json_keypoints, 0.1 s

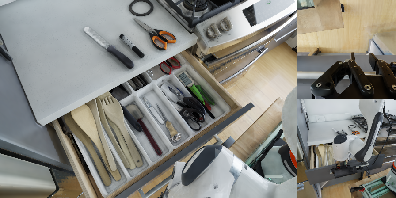R 187 356 -104, 15 -3 -99, 14 99 0, 36. Camera 222 414 574, 35 -29 -89, -64 -77 0
{"arm": {"points": [168.7, 359.0, 14.4, 182.7, 328.2, -104.1, 190.6, 383.7, -104.4]}}

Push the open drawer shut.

{"arm": {"points": [187.9, 359.3, 13.5, 201.5, 329.2, -105.2, 208.4, 384.8, -105.3]}}
